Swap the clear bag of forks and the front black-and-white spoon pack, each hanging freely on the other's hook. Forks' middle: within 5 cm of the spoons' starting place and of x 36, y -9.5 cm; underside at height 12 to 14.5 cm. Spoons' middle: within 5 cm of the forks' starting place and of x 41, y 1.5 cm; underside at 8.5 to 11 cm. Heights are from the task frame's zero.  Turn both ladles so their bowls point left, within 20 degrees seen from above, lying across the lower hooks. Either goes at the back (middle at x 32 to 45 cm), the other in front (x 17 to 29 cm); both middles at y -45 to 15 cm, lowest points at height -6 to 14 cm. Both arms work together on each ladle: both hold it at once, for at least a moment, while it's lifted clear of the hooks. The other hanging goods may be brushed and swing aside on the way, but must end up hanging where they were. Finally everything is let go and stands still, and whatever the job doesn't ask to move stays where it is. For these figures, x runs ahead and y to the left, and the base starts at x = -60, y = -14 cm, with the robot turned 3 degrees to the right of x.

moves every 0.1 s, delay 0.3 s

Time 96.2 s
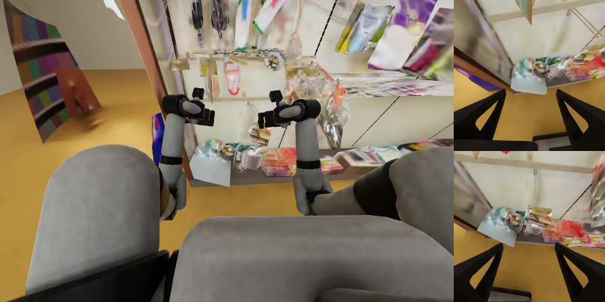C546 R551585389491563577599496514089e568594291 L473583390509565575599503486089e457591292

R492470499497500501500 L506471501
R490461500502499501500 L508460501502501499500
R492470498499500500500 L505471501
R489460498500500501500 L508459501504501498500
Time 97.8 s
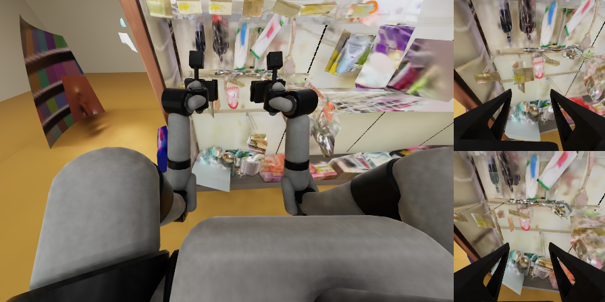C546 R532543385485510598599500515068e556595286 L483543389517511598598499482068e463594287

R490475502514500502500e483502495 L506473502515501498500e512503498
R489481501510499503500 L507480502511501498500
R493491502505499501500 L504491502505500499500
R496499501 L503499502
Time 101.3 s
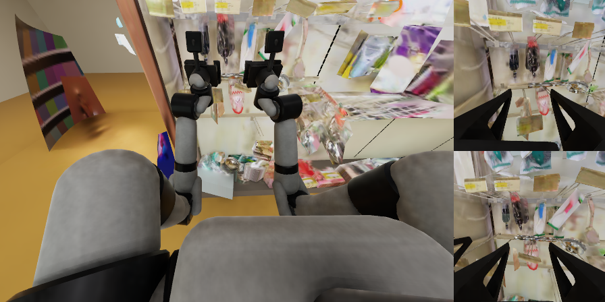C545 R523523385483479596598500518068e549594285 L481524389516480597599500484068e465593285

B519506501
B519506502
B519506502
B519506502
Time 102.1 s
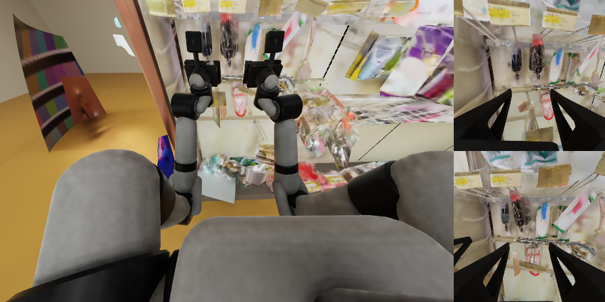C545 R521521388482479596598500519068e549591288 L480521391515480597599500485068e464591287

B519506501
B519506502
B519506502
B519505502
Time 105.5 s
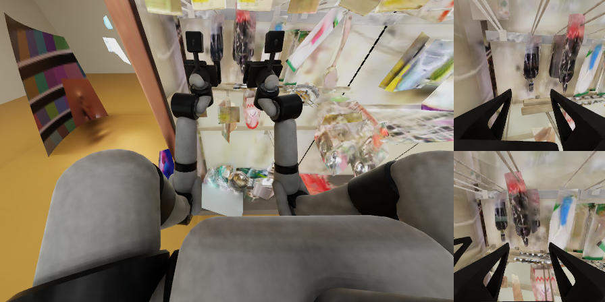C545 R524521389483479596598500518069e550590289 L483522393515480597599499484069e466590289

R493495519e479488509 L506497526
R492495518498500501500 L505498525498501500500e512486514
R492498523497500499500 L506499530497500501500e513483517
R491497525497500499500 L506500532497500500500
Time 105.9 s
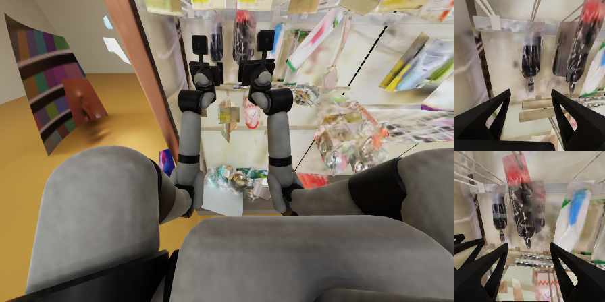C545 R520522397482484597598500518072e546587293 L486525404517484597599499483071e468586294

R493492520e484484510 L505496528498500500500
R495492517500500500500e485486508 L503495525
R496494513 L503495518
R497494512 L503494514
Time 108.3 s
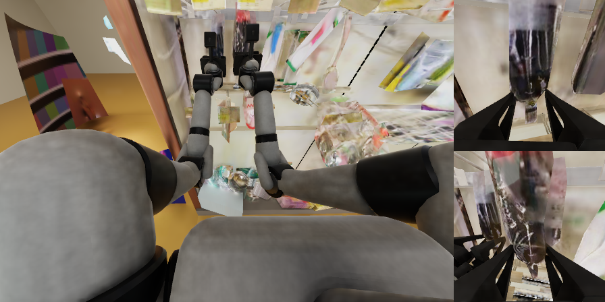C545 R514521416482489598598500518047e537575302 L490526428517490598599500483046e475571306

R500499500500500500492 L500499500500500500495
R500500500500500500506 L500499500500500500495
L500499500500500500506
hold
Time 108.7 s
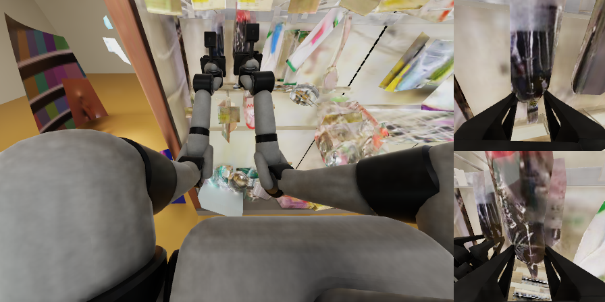C545 R514521416482489598598500518045e536575302 L490526428517490598599500483044e475571306

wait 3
R502494501 L500494500
R504489501501500501500 L500489501
R505486498 L500487496
R503486495502500500500 L501489490
R502488486503499500500 L499494479
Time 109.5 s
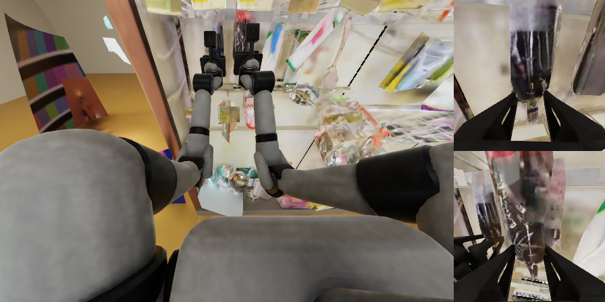C545 R516520416483489598598500518044e537574302 L489524428516490598599500483044e475571306

R501493478 L497500472
R493504479 L486507472499497499500
R486513485498498500500 L477508474499496499500
R491511493 L481507484499497500500
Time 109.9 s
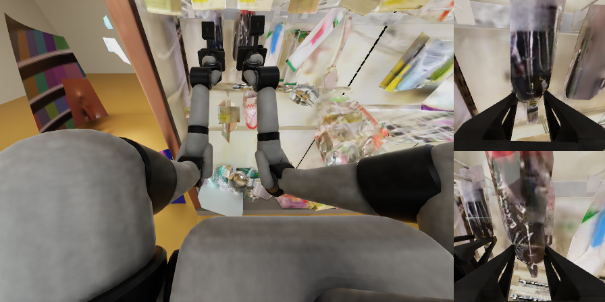C545 R517516413483486598598500517044e537575302 L489520423516489598599500484044e474572305

R492506497 L480508486499496500500
R486505498499500500500 L473507483499495500500
R479506499 L466507479500493500500
R487505500 L479508488499496500500e498510491
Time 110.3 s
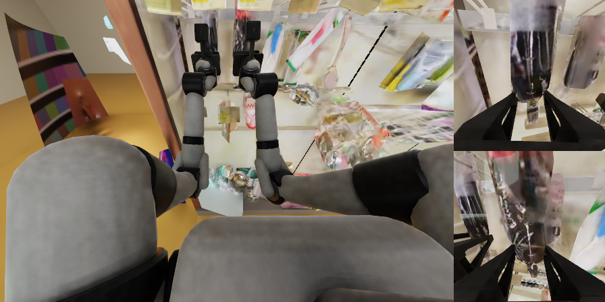C545 R513519408480488597598500520044e537579299 L483521414513489599599500487044e471579300

R485502502 L480508487499496500500
R479500505 L475506482499495500500
R475500505500501500500 L474504482500495500500
R474498506e482488501 L478507487499496500500
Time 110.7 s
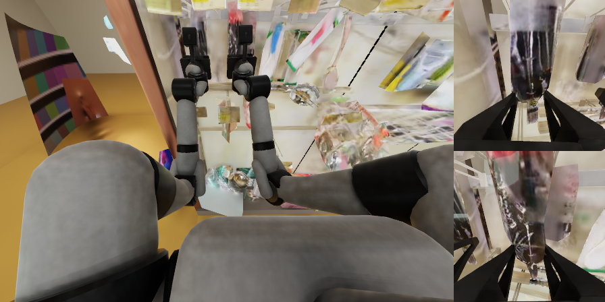C545 R507522408479489597598500521044e535578298 L473523408507489599600500493044e469583297

R473494507501502500500 L484507490499497500500
R477496505 L491503493
R486496509 L497502496
R492495513 L499502498
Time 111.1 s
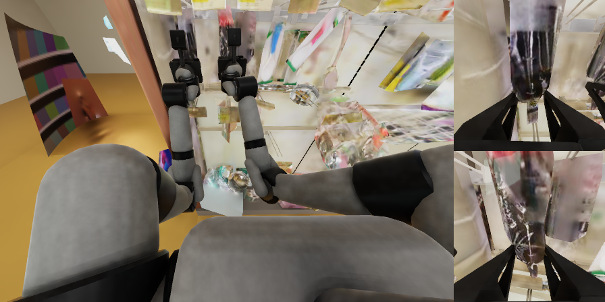C545 R496523411481490598598500519044e530575299 L463524402500489599600499500044e468586294

R492495513 L500502499
R495495511 L500502499
R497496506
R499495505
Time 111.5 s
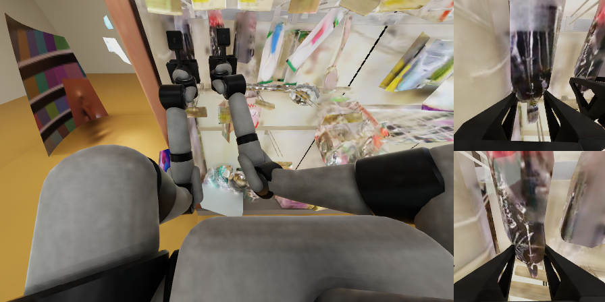C545 R491524415480490598598500520044e527571300 L462524401499489599600499501044e467587293

R500496506
R499496508
R498496507
R498495507
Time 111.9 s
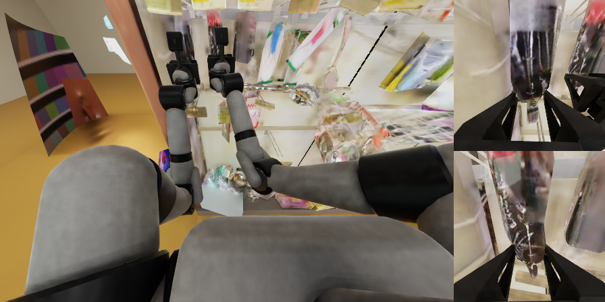C545 R490523417480490598598500520044e526568301 L462525401499489599600499501044e467587293

R498495505e504491506
R499495503e505494505
R501495501
R502499500
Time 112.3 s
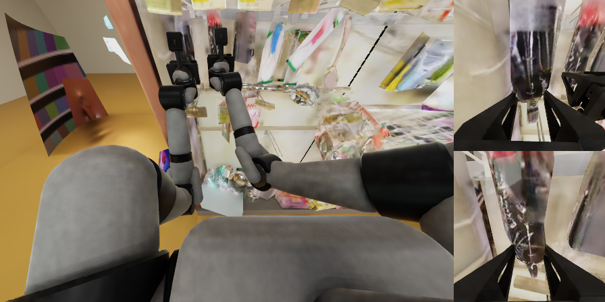C545 R489523420481490598598500519044e525566303 L463525401499489599600499500044e467587293

R502500501
hold
hold
hold
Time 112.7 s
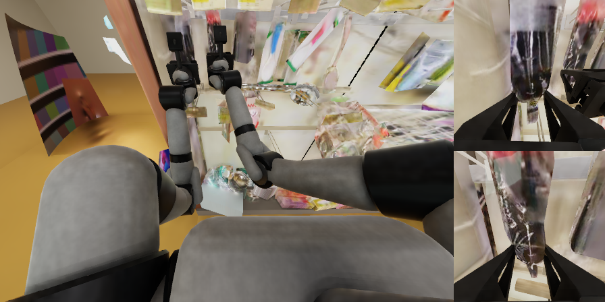C545 R488522420480489597598500520044e526565304 L463525401499489599600499500044e467587293

hold
hold
hold
hold
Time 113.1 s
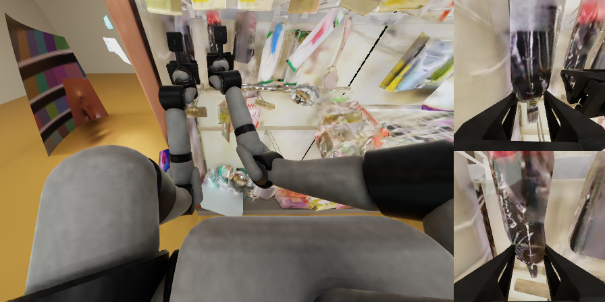C545 R489522421481489598598500519044e526564304 L463525401499489599600499500044e467587293

R500500505
R500499511
R499499515
R496495515
R494493514
R495494513
R495495508e505483507
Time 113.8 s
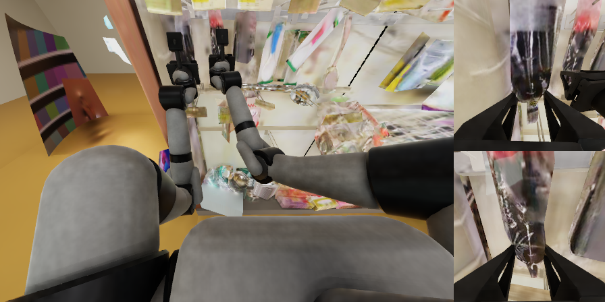C545 R490524426483490598599500517044e526561305 L463525401499489599600499500044e467587293

R495498503e507491505
R498500501
R500507502
R499509501
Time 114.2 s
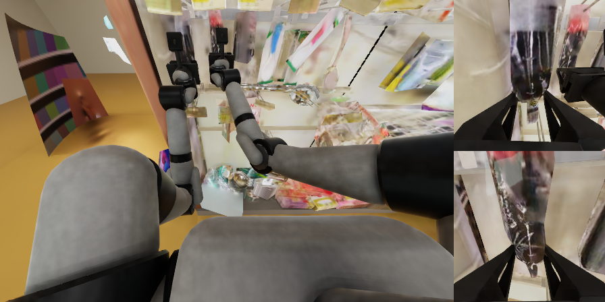C545 R489523430482490598598501518044e526555308 L463525401499489599600499500044e467587293

R499509500
R499509500
R499507500
R499503500
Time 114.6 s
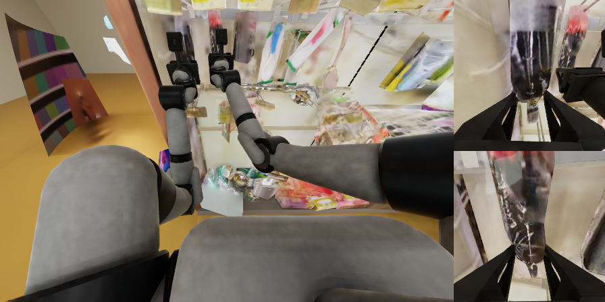C545 R489524431482488598598500519044e527555308 L463525401499489599600499500044e467587293

hold
hold
hold
hold
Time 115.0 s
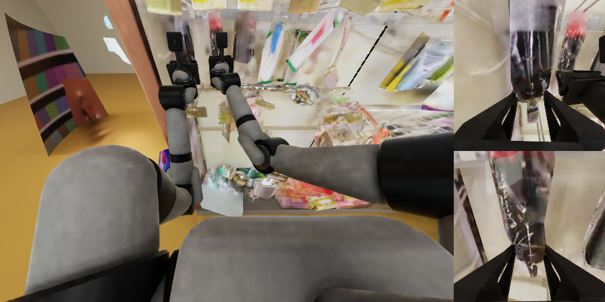C545 R489526431482489598598500519044e527556308 L463525401499489599600499500044e467587293

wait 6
R500499500500501500529
R500499500500501500529
R500499500500500500519
R500498500
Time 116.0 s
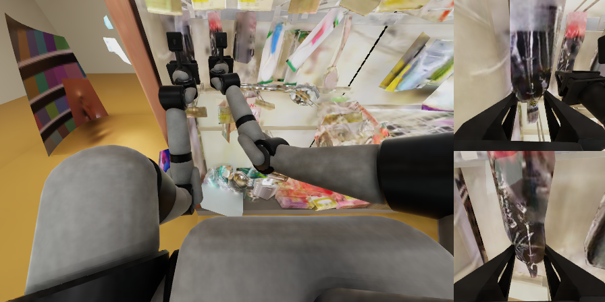C545 R489526431482489598598500519049e527556308 L463525401499489599600499500044e467587293

R500498500
R500498499
hold
hold
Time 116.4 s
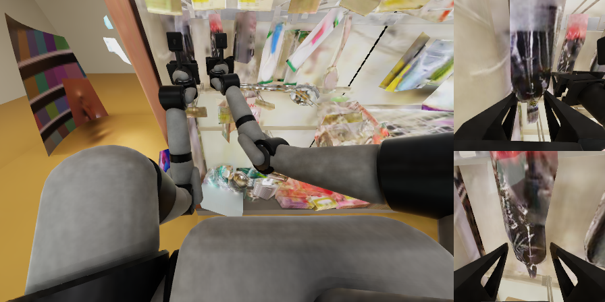C545 R489527431482489598598500518072e527556308 L463525401499489599600499500044e467587293

hold
R502500492
R503501484
R506505474
R511510469
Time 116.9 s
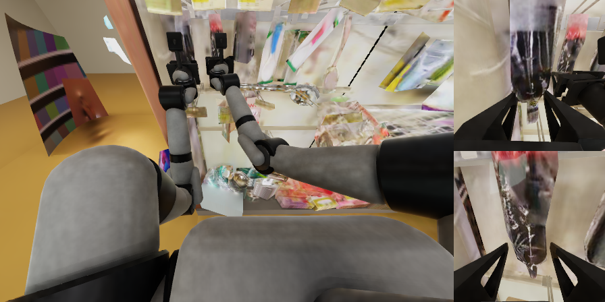C545 R489526430482489598598500518072e528557307 L463525401499489599600499500044e467587293

R510511477
R515510479498502498500
R518507474498502496500
R516502477499502496500e503520486
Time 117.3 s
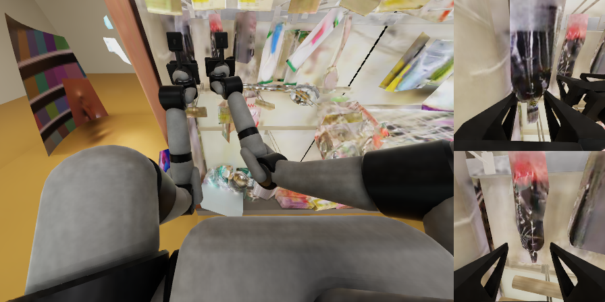C545 R490526418481487597598500519072e531569303 L463525401499489599600499500044e467587293

R523504484497503493500e504515489
R528504486496502490500
R532496483498502489500
R532497484498503487500
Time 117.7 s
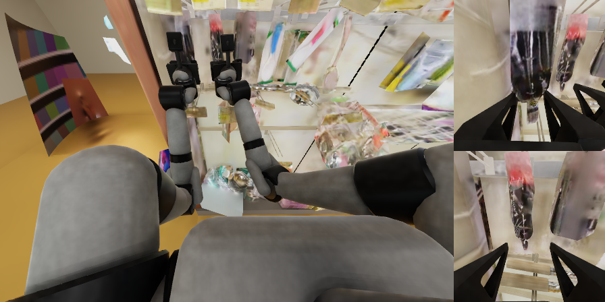C545 R498529410484492598599493515072e535577299 L462525401499489599600499500044e467587293

R531498484498503487500e521507498
R532496484498503487500e523505499
R532497483497503488500 L505498500
R533500484497503487500 L510497500501501500500
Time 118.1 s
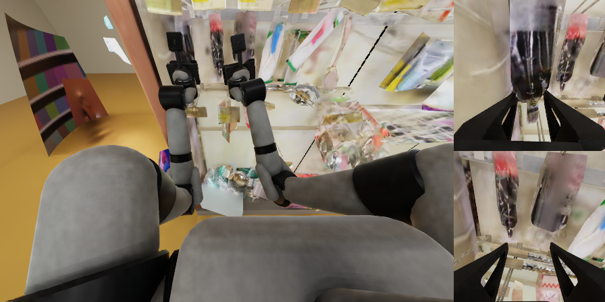C545 R510528405487497599597480512072e542580298 L462525401499489599600499500044e467587293

R533496484498503486500 L512497499
R533495484498502486500 L521496499501503500500
R534494484498502486500 L526496498501503500500
R534495486498503487500 L528495498501503500500
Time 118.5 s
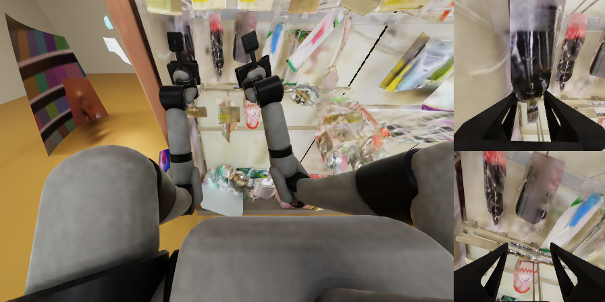C545 R524527397492503600592462509072e555581298 L464525401500489599600500500044e468587293

R532494486497500486495 L531494498502503499500
R530492485497497485495 L534493498502503499500
R525491488498498488492 L529495499502503500500
R519492489497496488492 L527495499502503500500e517499500
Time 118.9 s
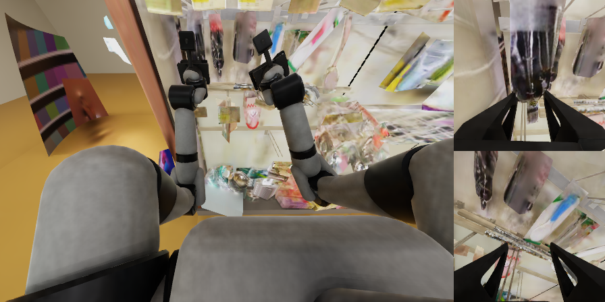C545 R535526392494507600585448509071e569579298 L474524400505488599600500495044e470587293

R518492488496493487492 L531495500502503500500e520499501
R518489489498495488492 L532496499501504499500
R515491490498493488494 L530496500501503499500
R518488489498492487500 L532496501502503500500
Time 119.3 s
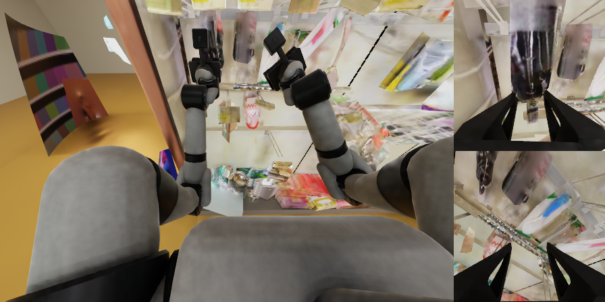C545 R544524387490512599574435515059e587571295 L485522399508486599600500491044e474587293

R521486492499496488500 L530495501502503500500
R519488491498495487500 L524494504501501500500e519495502
R517489488497490486500 L524491507502501500500e523492504
R525488486496491483500 L530488510503503499500
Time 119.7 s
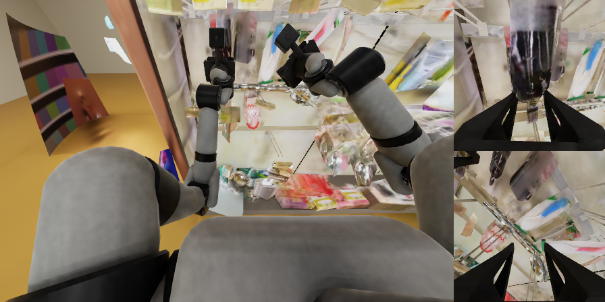C545 R552520383483518597560424525052e610549284 L500522399515484598599499484044e480586294

R524489486496491483500 L526489513
R522497486493490483500 L524488514502500500500
R523499487493490483500 L525482512504500500500
R524504489492491484500 L522485511503500500500e521486506
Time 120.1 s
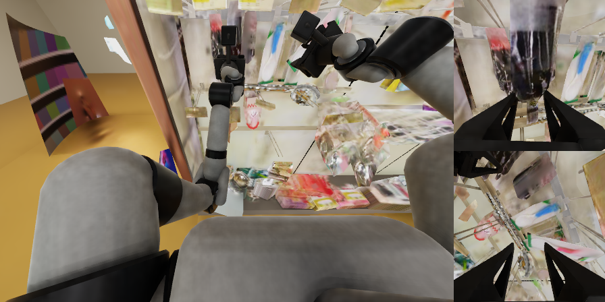C545 R557514378474524594543416533052e619532272 L507520403516483597599499484044e486584295

R524509490491490485500 L519488510e521487504
R524503489492490486500 L514490505
R522494489495491487500 L507496502
R514492493498494492500 L503495500
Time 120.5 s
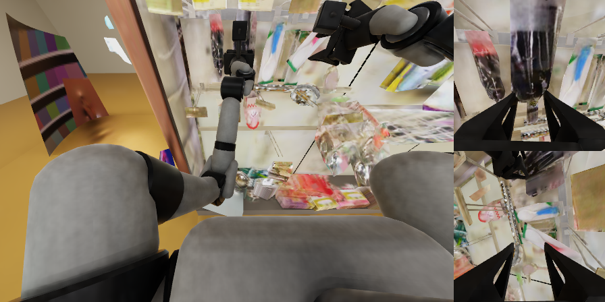C545 R564511372468537587514411543052e623529262 L514516408515480597599499485044e491579298

R511494494498495494500e500497496 L503496500
R511495493497495493500e500495496 L504496500
R512495494497496492500 L503496500
R508496494497496493500 L503496500
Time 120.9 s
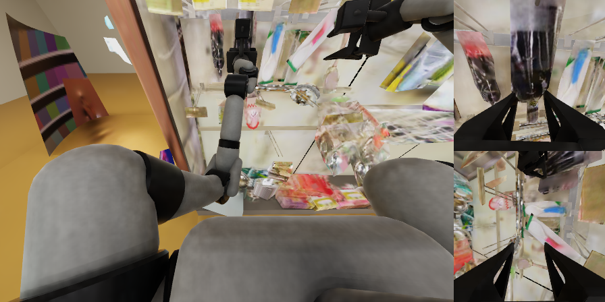C545 R571509368464547580494413549052e623535260 L516516409515480597599498484044e493578299

R506496496498497496500 L502497499e505499498
R506494497499498497500 L502498499e506500498
R506495497499497496500 L502499499
R507493496499497495500 L499502501
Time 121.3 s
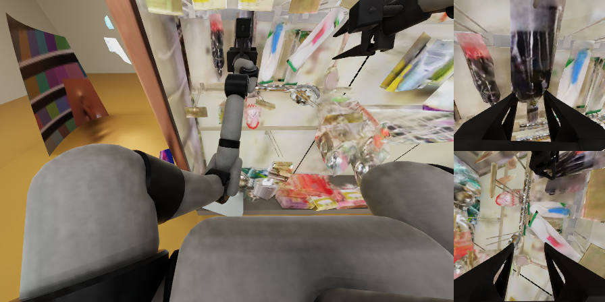C545 R575509366464553577484416551052e623534259 L516515409515480597599499484044e494578299

R507493496499497495500
R505494497500498497500
R503495498
R501497499
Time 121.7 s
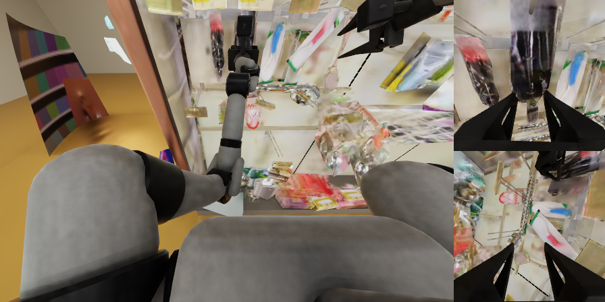C545 R577508365464556574478417552052e623534260 L517514409516479597599499484044e495577299

R501497499
R501497499
R501497499
R501497499
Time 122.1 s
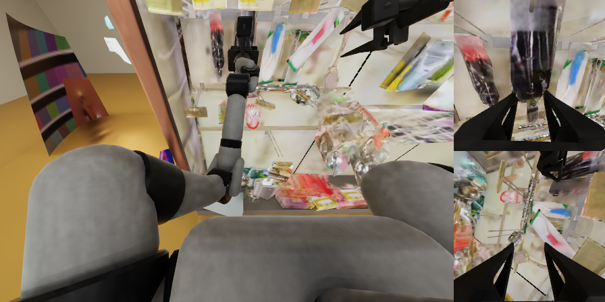C545 R578507364464557574475418552052e623533260 L517514409516479597599499484044e495577299

R501498500
R500498500
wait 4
L500499505
L501499510
L501499514
L500495515
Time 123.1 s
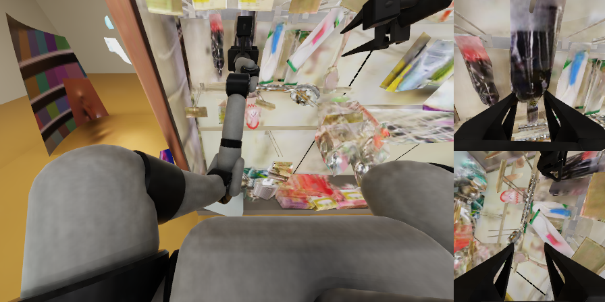C545 R578507364464557574475418551052e623533260 L518514409516479596599499483044e495577299

L502493514
L502494514500501500500
L501495509
L501497504499500500500
